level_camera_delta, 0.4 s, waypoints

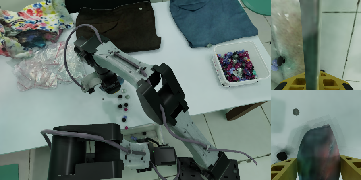R -136 666 324, 1 100 0, -49 0 87, 49. L -10 795 57, -4 99 11, 18 12 -98, 3. Camera 709, -5 91 40, 100 5 0

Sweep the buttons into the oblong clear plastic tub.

R494510519500478500458 L500500500500500500497
